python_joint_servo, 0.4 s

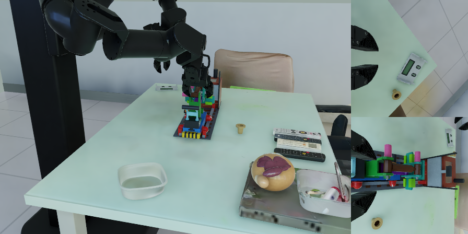R joints -51 -38 73 -98 -28 28 44, 401 34 182, -7 71 -70, 100 8 -2, 57. L joints -59 75 -102 -120 -43 -73 -94, 125 436 167, -15 57 -81, 70 64 32, 25. Camera 648 -1114 556, -26 89 -37, 96 28 0
right.servo_j([-0.899, -0.670, 1.269, -1.709, -0.485, 0.482, 0.760])
right.gripper.move(0.057)
left.servo_j([-1.036, 1.317, -1.776, -2.094, -0.753, -1.267, -1.635])
left.gripper.move(0.025)

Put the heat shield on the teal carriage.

left.servo_j([-1.028, 1.191, -1.946, -1.847, -0.614, -1.411, -1.810])
left.gripper.move(0.024)
